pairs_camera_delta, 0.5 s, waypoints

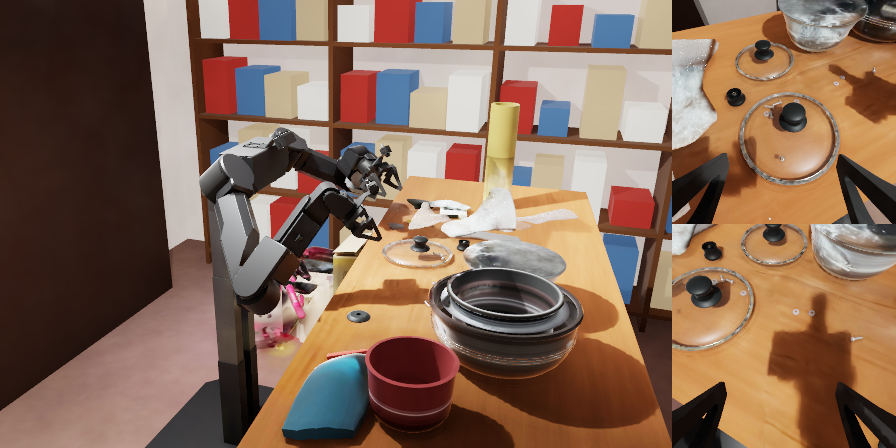R 103 21 1682, 73 58 37, 19 34 -92, 84. L 176 -108 1948, 64 69 -34, -66 26 -71, 83. Base. Camera 758, 0 -94 -34

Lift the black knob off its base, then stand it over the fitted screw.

R: position x=+0 y=+0 z=+0 grip=+1 | L: position x=+0 y=+0 z=+0 grip=+1 | base forward=+9 left=-1 turn_left=+0.0
